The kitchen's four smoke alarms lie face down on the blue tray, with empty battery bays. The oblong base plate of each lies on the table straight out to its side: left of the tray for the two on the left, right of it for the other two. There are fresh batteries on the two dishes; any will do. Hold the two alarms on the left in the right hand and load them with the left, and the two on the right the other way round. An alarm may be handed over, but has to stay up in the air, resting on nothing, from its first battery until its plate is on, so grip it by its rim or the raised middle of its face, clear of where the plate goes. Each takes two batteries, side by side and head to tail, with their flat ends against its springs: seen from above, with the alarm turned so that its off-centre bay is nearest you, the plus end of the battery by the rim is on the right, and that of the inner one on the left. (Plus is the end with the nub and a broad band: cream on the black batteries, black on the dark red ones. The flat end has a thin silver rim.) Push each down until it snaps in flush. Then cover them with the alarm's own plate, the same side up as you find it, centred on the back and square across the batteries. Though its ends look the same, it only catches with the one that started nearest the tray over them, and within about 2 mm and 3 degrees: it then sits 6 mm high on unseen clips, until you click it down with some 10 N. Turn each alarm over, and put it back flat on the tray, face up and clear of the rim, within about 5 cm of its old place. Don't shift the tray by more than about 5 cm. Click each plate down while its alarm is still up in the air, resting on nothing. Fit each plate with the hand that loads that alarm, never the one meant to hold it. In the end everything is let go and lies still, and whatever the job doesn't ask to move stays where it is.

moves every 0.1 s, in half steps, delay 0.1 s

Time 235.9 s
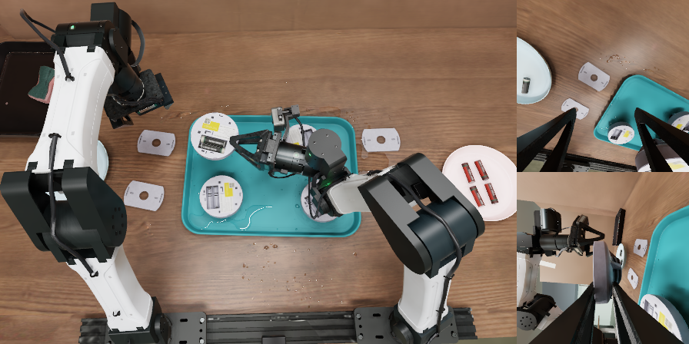C570 R484665325403501524504599511023 L441666341503600509590494542076

L502622487479358497500
L503632486479360498500
L502624483482400500500
L503612481484438501500
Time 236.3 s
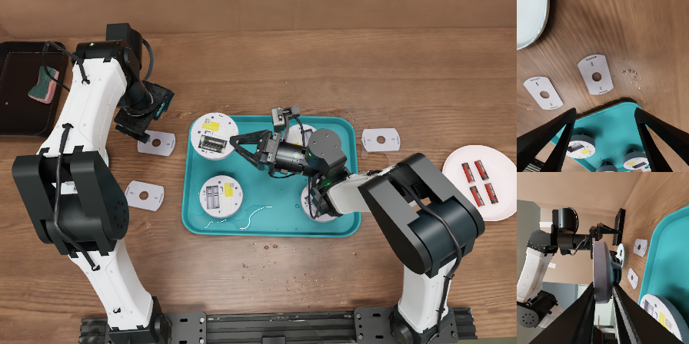C570 R484665325403501524504599511023 L440681342502600505537495593076

L503576484487468503500
L504552487487482503500
L504540488490490502500
L503538490490494502500
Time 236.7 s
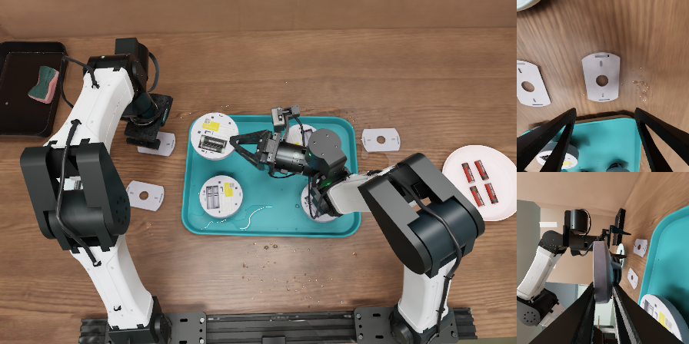C570 R484665325403501524504599511023 L439688341502600503519497598076

L504538491490496502500
L505538489490498502500
L503532490492498503500
L502520492495498502500
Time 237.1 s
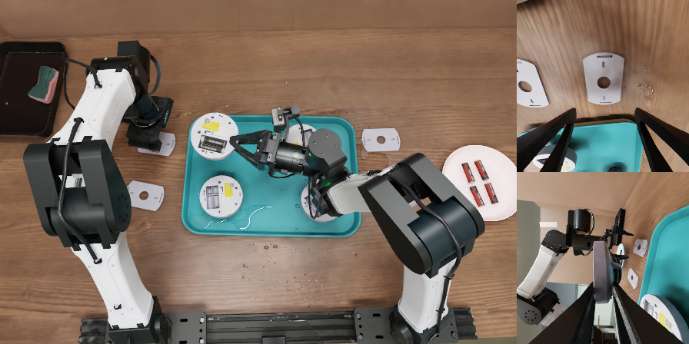C570 R484665325403501524504599511023 L439691340502600501517498598076

L503508499
L504502502
hold
hold
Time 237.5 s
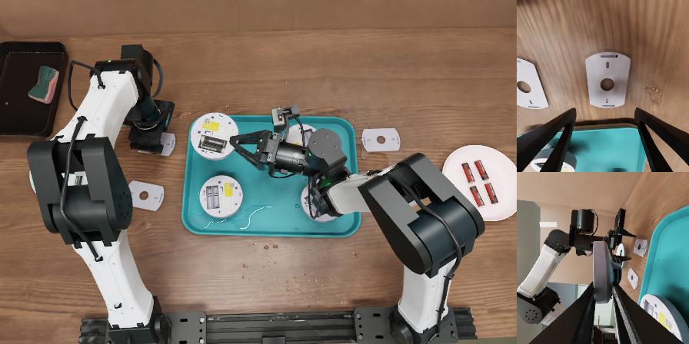C570 R484665325403501524504599511023 L439693339501600499516501599076

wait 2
L496510504
L490520506500498500500
L491520505
L493520501
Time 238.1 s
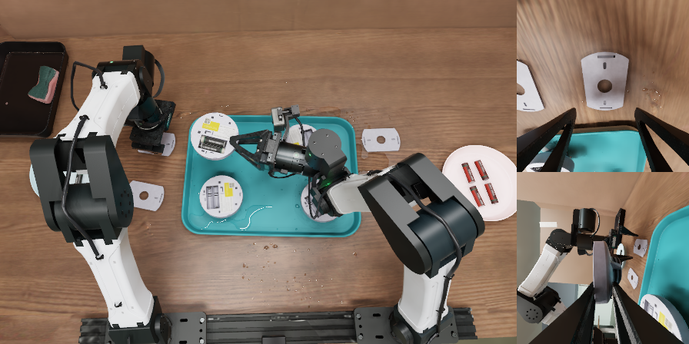C570 R484665325403501524504599511023 L440695340501600499516501599076

L493518501
L494518499
L494522495
L495522493497498501500
